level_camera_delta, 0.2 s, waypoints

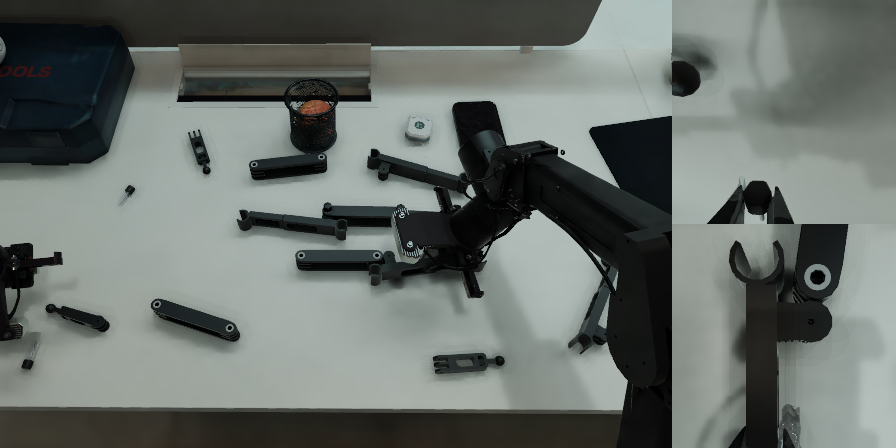R 127 700 354, -46 89 -7, -15 -1 99, 11. L -462 679 338, -3 93 37, -99 0 -10, 13. Camera 724, -1 85 52, 100 1 0

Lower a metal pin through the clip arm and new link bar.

R499504500499500500489 L500500500499500501487
